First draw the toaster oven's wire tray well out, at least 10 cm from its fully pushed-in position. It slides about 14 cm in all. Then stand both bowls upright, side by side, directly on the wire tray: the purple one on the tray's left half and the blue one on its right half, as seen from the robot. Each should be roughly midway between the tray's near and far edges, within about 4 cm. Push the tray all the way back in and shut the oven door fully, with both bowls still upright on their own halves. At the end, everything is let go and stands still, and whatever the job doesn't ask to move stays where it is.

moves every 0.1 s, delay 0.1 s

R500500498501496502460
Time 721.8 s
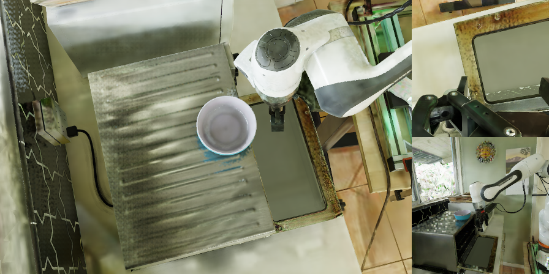C575 R539753336514599509500509400089e636650372

R499499496502493504460
R499499490505483509463
R499498485508474514474
R501497479512464520484
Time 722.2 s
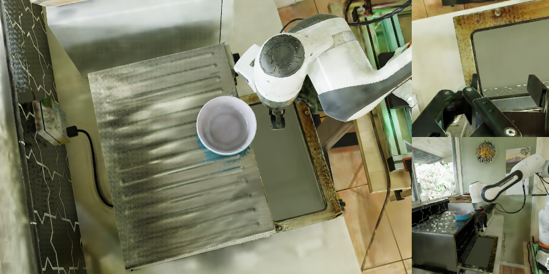C575 R538753334509599512508511401060e637650372

R503494475514457523494
R505492473515452526500
R505491473516450527500
R505490474516450527500
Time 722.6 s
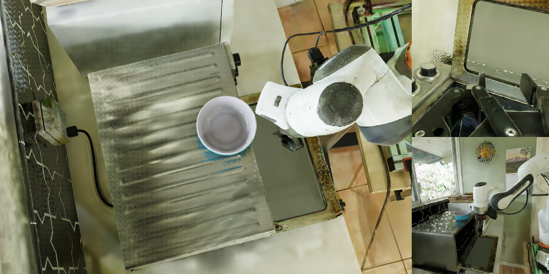C575 R536753324479595522543529414048e644650371

R504490474516450527500
R504490473517450526500
R503490471517450526500
R503491471517451526500
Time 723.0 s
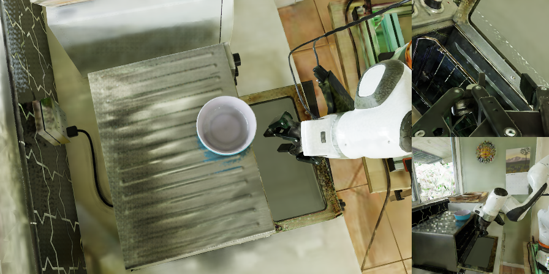C575 R536751312444581515566555450048e654651372

R502491471517452527500
R501492476515458524500
R501493480513466520500
R501494487510475515500
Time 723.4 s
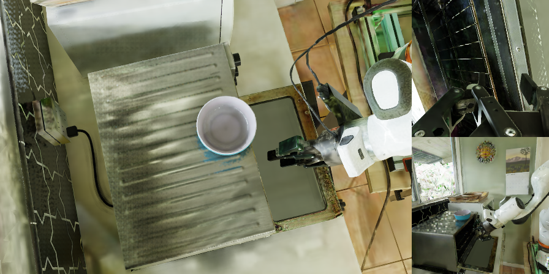C575 R536749301423563493563577492048e661653367

R500493490507482511500
R498490488505486509500
R498490489502491506500
R498493490500494504500
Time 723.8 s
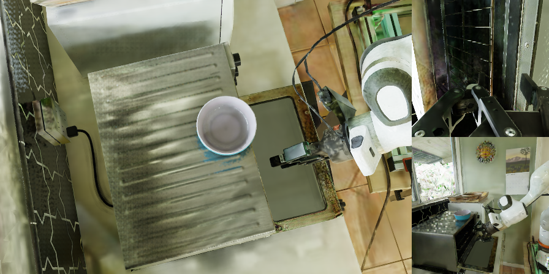C575 R536749300418555482554584511048e662654362

R500495491499497502500
R500496493
R499496494
R499496495
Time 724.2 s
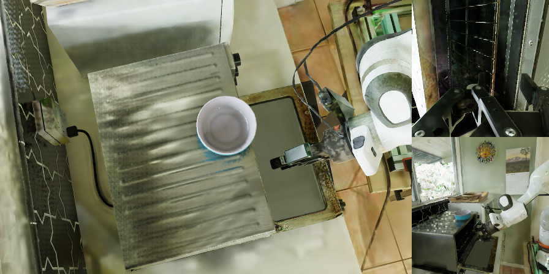C575 R536748299418554480552584513048e662654362

R499496495
R499498497
R499499499
hold
